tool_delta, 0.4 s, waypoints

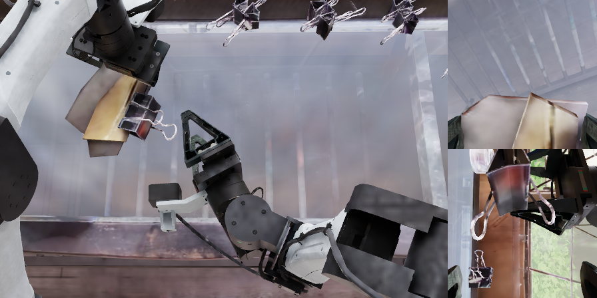R -72 733 281, -48 3 88, -2 -100 2, 91. L -175 734 387, 0 100 -1, 92 0 -39, 86. Camera 864, -4 94 33, 100 4 0

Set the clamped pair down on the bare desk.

R493505494502500500501 L500500505500500500487
